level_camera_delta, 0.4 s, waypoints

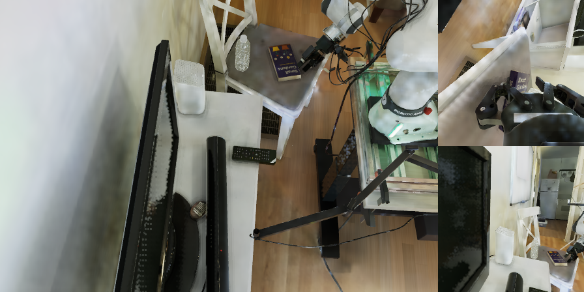R 378 1390 1114, -67 61 -42, -53 -79 -30, 70. Camera 1296, 0 89 46, 100 -1 0

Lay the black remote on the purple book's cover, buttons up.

R506429497503502501499
